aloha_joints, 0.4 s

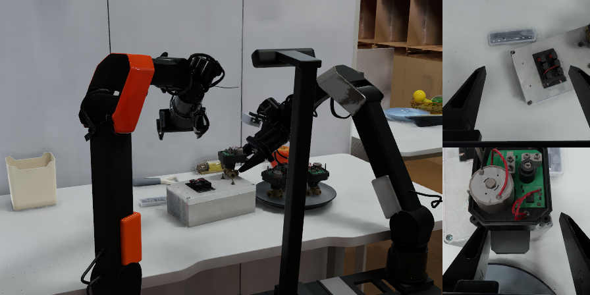R joints 18 120 -85 25 53 -55, 365 -65 101, 3 85 -52, 100 -3 1, 62. L joints -53 90 -82 38 33 -29, 281 117 219, 76 -13 -64, -16 -99 0, 82. Camera -902 494 528, 89 -36 -26, -38 -93 0
[-0.925, 1.566, -1.432, 0.669, 0.574, -0.514, 0.87, 0.321, 2.098, -1.489, 0.435, 0.925, -0.964, 0.66]

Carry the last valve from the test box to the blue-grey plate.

[-0.925, 1.566, -1.432, 0.669, 0.574, -0.514, 0.88, 0.352, 2.110, -1.463, 0.370, 0.910, -0.926, 0.67]
